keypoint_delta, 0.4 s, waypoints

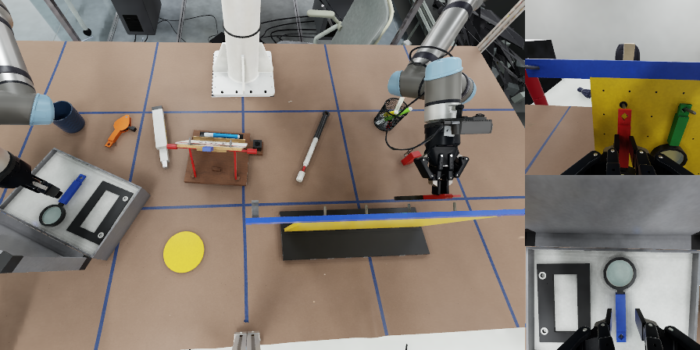R -570 677 243, 0 100 0, -93 0 36, 40. L 490 573 227, 4 47 -88, -100 -1 -5, 20. Camera 804, 4 91 41, 100 -5 0

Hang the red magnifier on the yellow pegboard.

R500500500503500499495500502 L500503490517499499479499497
